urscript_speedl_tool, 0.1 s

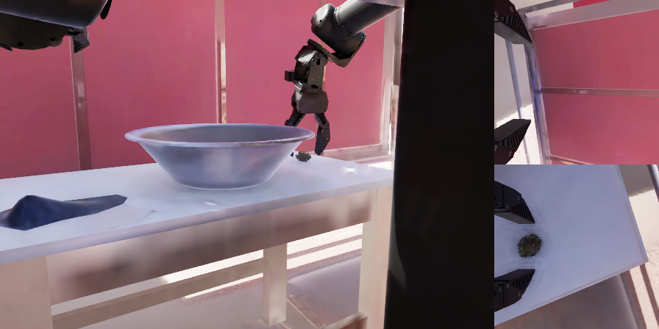R 155 177 1109, -5 98 20, 97 -1 24, 72. L -406 -77 854, -36 27 89, 93 0 37, 108. Camera 201, 0 18 98, 100 0 0

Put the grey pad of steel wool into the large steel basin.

speedl(in_tool([0.011, 0.002, 0.030, 0.00, 0.00, 0.00]), a=5) # right
rq_move(95) # right
speedl(in_tool([0.000, 0.000, 0.000, 0.00, 0.00, 0.00]), a=5) # left
rq_move(0) # left
